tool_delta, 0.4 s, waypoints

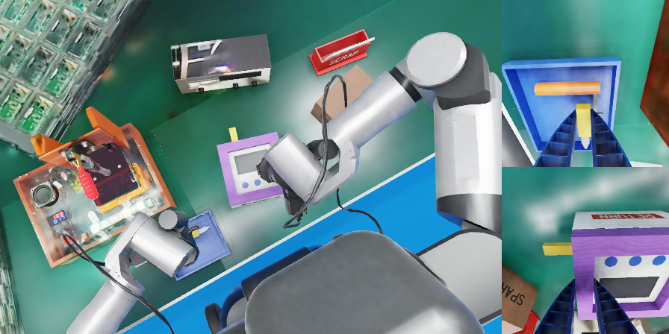R 70 966 166, -5 98 18, -97 -1 -22, 22. L -159 1042 -11, 5 100 3, -45 0 89, 16. Camera 1071, 0 99 16, 100 0 0

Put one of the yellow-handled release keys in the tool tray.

R500500500500500500478 L500499509500500500484
